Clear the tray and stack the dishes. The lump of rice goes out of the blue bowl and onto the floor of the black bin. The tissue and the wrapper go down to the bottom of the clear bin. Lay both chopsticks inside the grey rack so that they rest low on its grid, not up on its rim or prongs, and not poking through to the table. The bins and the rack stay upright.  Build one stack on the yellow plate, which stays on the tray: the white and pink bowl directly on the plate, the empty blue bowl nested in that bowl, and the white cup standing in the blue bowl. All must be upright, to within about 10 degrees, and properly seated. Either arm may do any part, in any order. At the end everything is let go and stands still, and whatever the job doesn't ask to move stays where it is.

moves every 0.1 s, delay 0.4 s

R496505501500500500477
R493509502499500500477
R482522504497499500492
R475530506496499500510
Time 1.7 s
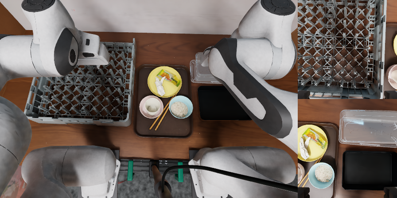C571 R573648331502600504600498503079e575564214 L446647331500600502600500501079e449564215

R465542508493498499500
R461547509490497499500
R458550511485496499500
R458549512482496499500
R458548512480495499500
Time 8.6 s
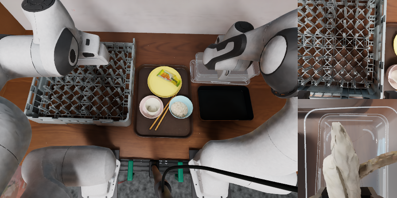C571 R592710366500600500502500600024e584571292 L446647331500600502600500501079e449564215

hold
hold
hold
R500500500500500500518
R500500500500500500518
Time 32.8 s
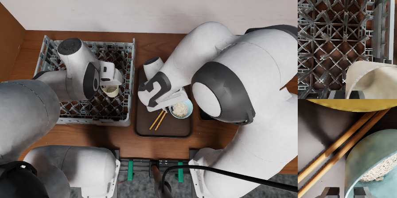C571 R532719309534579449594476525009e549573289 L454681327507600501600493499003e448558234

R500474500
R500467499
R500473499
R500483498
R500496498
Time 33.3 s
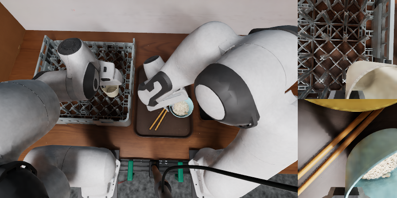C571 R532715310534579450594475525003e551572287 L454681327507600501600493499003e448558234

hold
hold
hold
R503497501500501503497
R508495504500502505497
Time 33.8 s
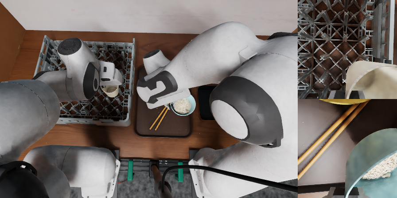C571 R532706309534579450594475525003e555566279 L454681327507600501600493499003e448558234

R519490509501505512497
R526487512501507518497
R536482515502508524497
R541480515502508526497
R543482514504507528497
R543484512505505528497
R541488507507503527497
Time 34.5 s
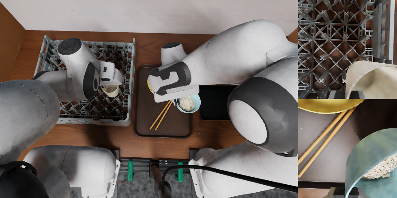C571 R540702314514584448598495518003e562563274 L454681327507600501600493499003e448558234

R539490504508501526497
R536495499511498524497
R534498495513495522497
R530503491515493520497
R529506488515493519497
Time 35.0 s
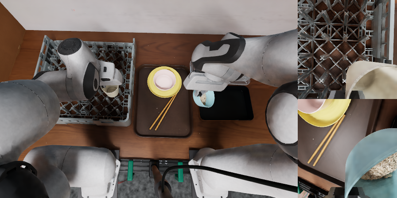C571 R562693321467584456590542511003e575559265 L454681327507600501600493499003e448558234

R529509488516493518497
R528510489516493518497
R526509491517495518497
R524510491518496519497
R520510492517497518497
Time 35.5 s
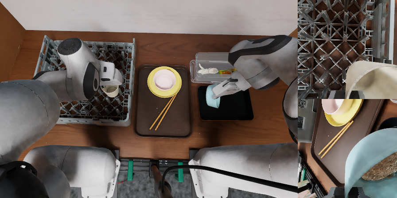C571 R579693317440574471566567533003e582560266 L454681327507600501600493499003e448558234

R517509493515499517497
R514506497512500515497
R513504497509500515497
R512502498507500513497
R510502499506500513497
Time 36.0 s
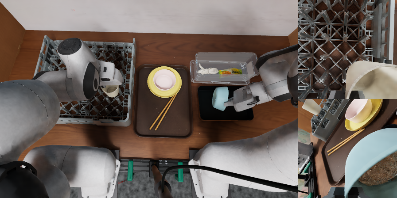C571 R591698312419557486539570559003e589565277 L454681327507600501600493499003e448558234

R505501499506501512497
R501500500506501513497
R491498502504500511497
R483495504502500510497
R483495504501500506497
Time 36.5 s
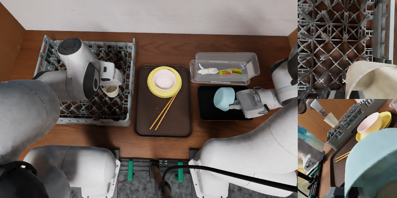C571 R597699310407537493522568570003e598572288 L454681327507600501600493499003e448558234

R488496502501500504497
R496499500
R498500501
hold
hold
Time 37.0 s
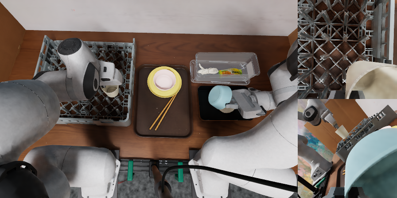C571 R591697311402520495511567573003e602577293 L454681327507600501600493499003e448558234

R498498501498500497497
R495496502495500495497
R487488505490499490497
R481484507486499486497
R475482510483500482497
R472482511481502481497
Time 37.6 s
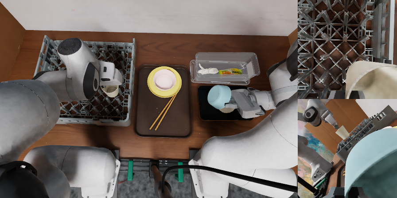C571 R590697312402521495511568572003e600575291 L454681327507600501600493499003e448558234

R471486512480504481497
R470489514480505482497
R469494516481506482497
R469496516481507482497
R468498518482509481497
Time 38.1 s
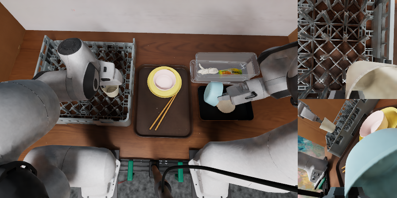C571 R579689317412545487533580550003e587563275 L454681327507600501600493499003e448558234

R468499519482510482497
R469502520483511482497
R469505521483511482497
R471507522483512482497
R471509522483513482497
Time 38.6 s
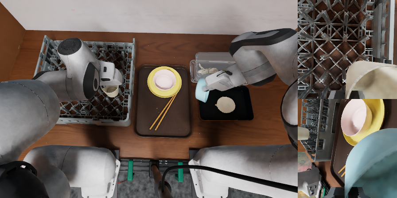C571 R563686325428566478564575515003e579559264 L454681327507600501600493499003e448558234

R473510522484513482497
R474511521484512482497
R474511521484513482497
R475512522484513481497
R475513522483513481497
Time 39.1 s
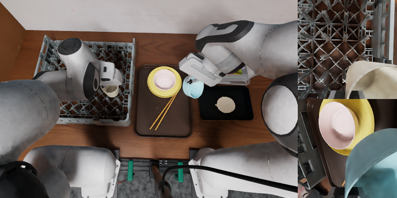C571 R547689336446579470584549477003e573561270 L454681327507600501600493499003e448558234

R475513522482513481497
R474514524483513481497
R472514525483513481497
R470512524488509486497
R471510524492505492497
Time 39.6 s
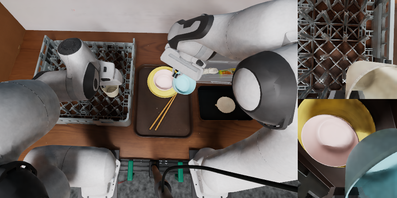C571 R533695346465583456584508447003e565567284 L454681327507600501600493499003e448558234

R478512519497503497497
R481517515
R490524508
R495526503
R500520500
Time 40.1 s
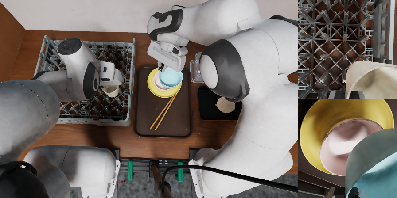C571 R518701357476579444572476435003e556579300 L454681327507600501600493499003e448558234

R500514501
R499508501
R499507501
R500506500
R500504501
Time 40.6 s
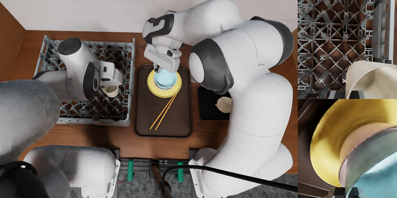C571 R515712360476579444572475435003e553587307 L454681327507600501600493499003e448558234

R500503501
R500503500
R500502500
R500502500
R500502500
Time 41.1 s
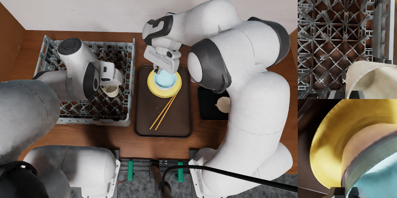C571 R514714360476579444572475435003e553588308 L454681327507600501600493499003e448558234

R500502500
R500502500
hold
R500502500500500499527
R500501500500500499527
R502496504500500500523
R503488508
R513476512501498500500
R521469512502497499500
R538463505504494500500 L506500502
R550462496506492500500 L512501504
R561465487510488500500 L530502511
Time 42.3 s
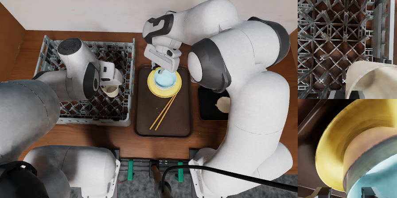C571 R515712362476580444572476435030e554587307 L454681327507600501600493499003e448558234

R561467484514484500500 L542503516
R560471480516481500500 L557503522
R561474479517480500500 L562503525
R563475479517481500500 L566504526
R563474478515482500500 L566505526
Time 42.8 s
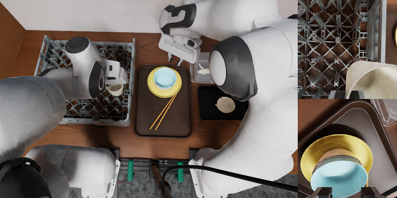C571 R539695363484586452582484445030e562575296 L462681329507600501600493499003e449558238

R557476479511487500500 L564509526
R553478481508491500500 L563513526
R542483485505494500500 L554524522
R534485488504496500500 L545530519
R521490492502497500500 L525534512
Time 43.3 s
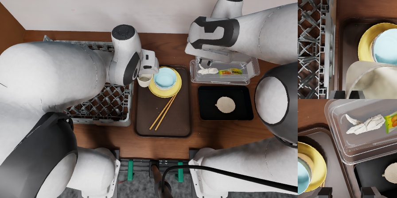C571 R570681354496597475596497473030e573561271 L495683341508600501600492499003e456559258

R513494494 L513534508
R505498496 L502526503
R501498498 L500520502
R500498498 L500511501
R500499498 L500508501
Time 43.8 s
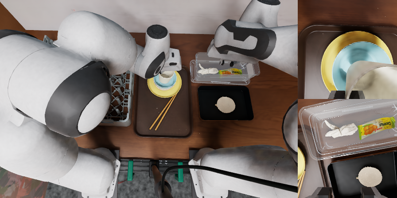C571 R589673349497598483598499482030e578558258 L517696350508600500600492499003e464566281

L500506501
L500504501
L500502501
L500502500
L500502500
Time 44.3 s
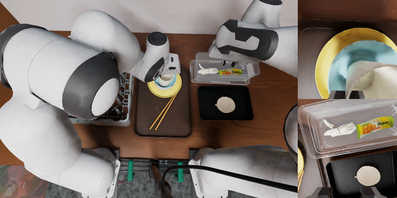C571 R589673348497598482598499482030e578558257 L517704351508600501600493499003e467570287

L500502500
hold
hold
hold
L500501500500500500527
L500501500500500500527
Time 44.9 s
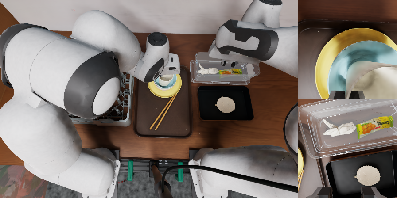C571 R590673348498598482598499482030e578558257 L517704351507600501600493499003e467570288

L500496500500500500523
L500488501
L499477498500501500500
L498471494499502500500
L499478483499504501500
L500488475499506501500
L505504462500512501500
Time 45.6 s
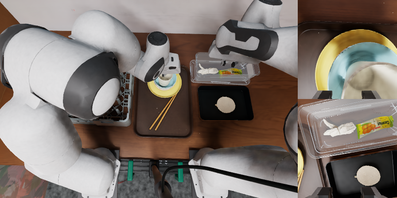C571 R590673348498598482598499482030e578558257 L518703351507600501600493499030e467570286

L506512457501517501500
L507521451501523502500
L508525451502527503500
L507524456501522503500
L507523461501516502500
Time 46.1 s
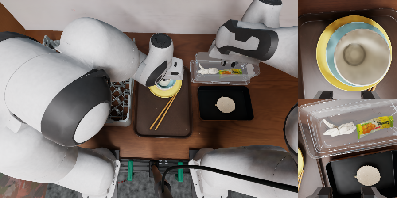C571 R590673348498598482598499482030e578558257 L519697339505600499599495484029e465565278

L504517471501510501500
L504514476501505500500
L502509485
L501505491500502500500
L499501497
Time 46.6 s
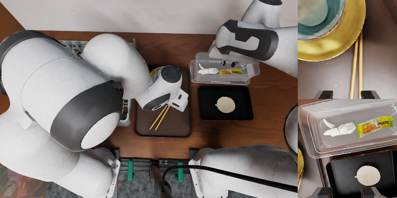C571 R590673348498598482598499482030e578558257 L524709316501600500586499448029e470566278

L499500500
hold
hold
L499504500501500500518
L499509500501500500518
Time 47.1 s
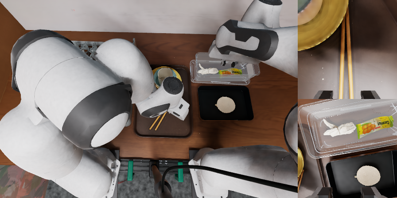C571 R590673348498598482598499482030e578558257 L525713310501600500583499445029e474568279

L500520500500499500512
L500526501
L500525502
L501519501
L501511501
L501508501
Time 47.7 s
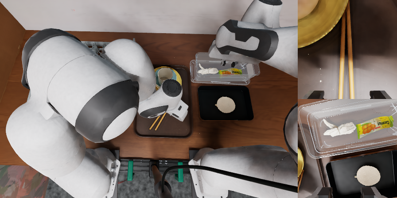C571 R590673348498598482598499482030e578558257 L525718310501600500584499445048e477571282

L500506501
L500505501
L500503501
hold
hold
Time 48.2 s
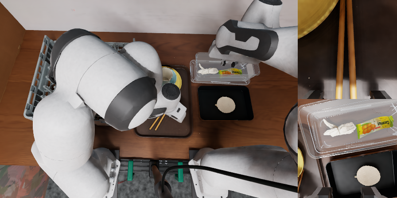C571 R590673348498598482598499482030e578558257 L525727310501600500584499445048e484577287

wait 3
L500500500500500500491
L500500500500500500491
L500500500500500500483
L500500500500500500483
L500500500500500500483
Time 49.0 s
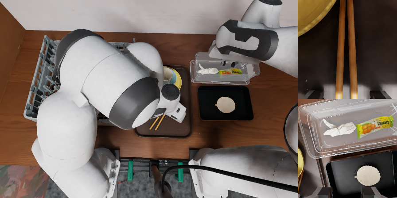C571 R590673348498598482598499482030e578558257 L525728310501600500584499445044e485578287

L500500500500500500490
L500500500500500500494
L500500500500500500490
L500500500500500500494
L500500500500500500494
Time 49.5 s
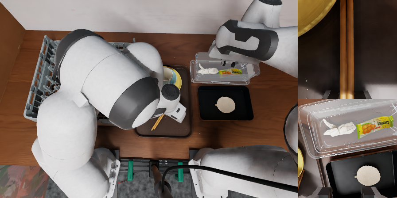C571 R590673348498598482598499482030e578558257 L525728310501600500584499445014e485578287

L500500500500500500494
hold
hold
L500499500
L502498499500502500490
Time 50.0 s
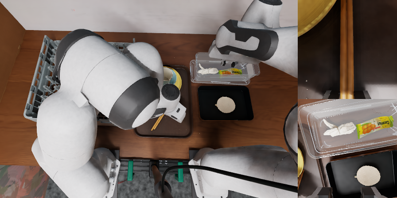C571 R590673348498598482598499482030e578558257 L525728310501600500584499445013e485578287

L504496497500505500490
L505486496500507500490
L505476496500507501490
L502472497500505501490
L500476497
L500486497
L499492499
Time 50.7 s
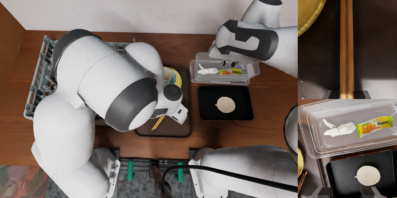C571 R590673348498598482598499482030e578558257 L527725309501600500579499439013e484576286

L499496500
hold
hold
hold
hold
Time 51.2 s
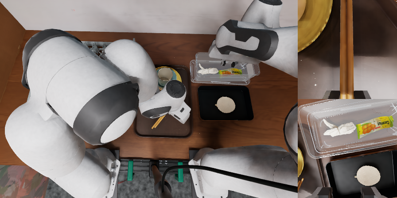C571 R590673348498598482598499482030e578558257 L527715309500600501578500437013e476570281

L499495500
L499490500
L494477502500498500490
L489469504
L473464511500496500490
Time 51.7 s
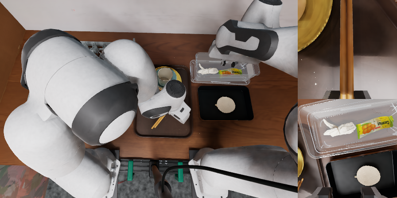C571 R590673348498598482598499482030e578558257 L527715308500600500578500437013e475569279

L462464515500493500490
L450471519499490500490
L446477521499488500490
L443485524500486500490
L441489526500484499490
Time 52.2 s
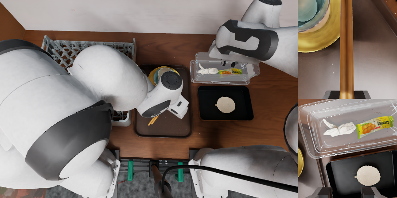C571 R590673348498598482598499482030e578558257 L520702312500600501581500441013e466562268

L440493525500483500490
L441495525500483500490
L441498526500484500490
L441500527500486500490
L443507526500489500490
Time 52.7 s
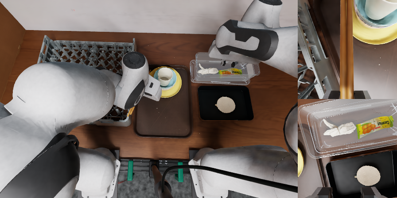C571 R590673348498598482598499482030e578558257 L490692324501600500594500465013e457558252

L446513526500492501490
L459522520500495500490
L470527516500496500490
L487534509
L494539505
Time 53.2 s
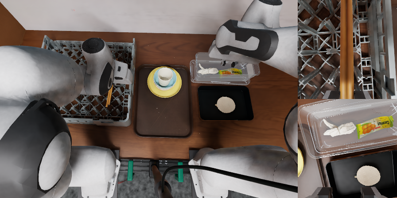C571 R590673348498598482598499482030e578558257 L459692336501600501600499491013e452558257

L500536502
L500530502
L500519503
L500514502
L500508502
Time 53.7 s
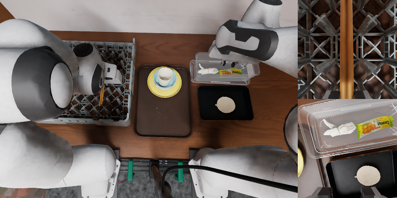C571 R590673348498598482598499482030e578558257 L448708340501600500600499496013e448563278

L500506501
L500503502
L500502501
hold
hold
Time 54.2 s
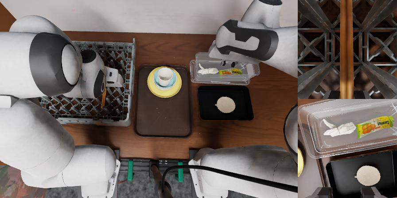C571 R590673348498598482598499482030e578558257 L448717341501600500600499496013e447568288

hold
L500501501500499500521
L500501501500499500521
L500495501500500500520
L500490500
L500476499
L500466498
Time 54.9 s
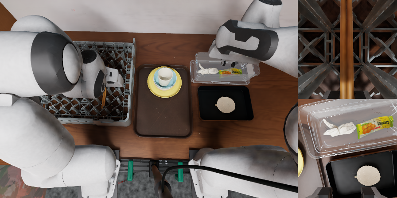C571 R590673348498598482598499482030e578558257 L448717341501600500600499496024e447568288

L499452497
L500446495
L500448490
L500454487
L500466488
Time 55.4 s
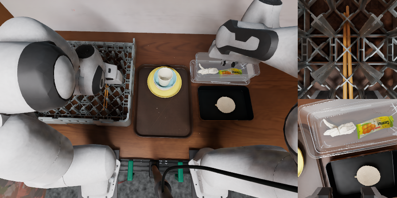C571 R590673348498598482598499482030e578558257 L448707342500600501600500496035e448564278

L501472491
L500482493
L500489495
L500496497
L501499498
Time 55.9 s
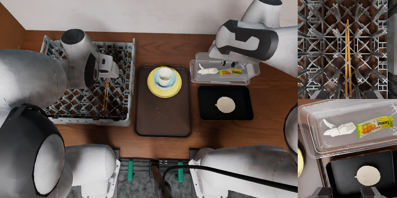C571 R590673348498598482598499482030e578558257 L448684338500600501600500496035e451557249

hold
hold
hold
hold
hold
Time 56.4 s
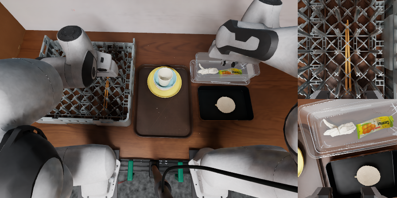C571 R590673348498598482598499482030e578558257 L448680336500600501600500496035e451557243

hold
hold
hold
hold
hold
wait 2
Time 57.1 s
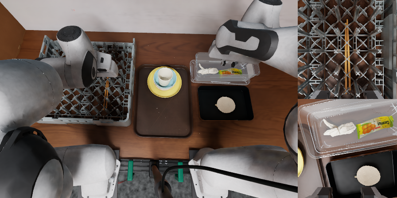C571 R590673348498598482598499482030e578558257 L448680336501600500600499496035e451557243

done
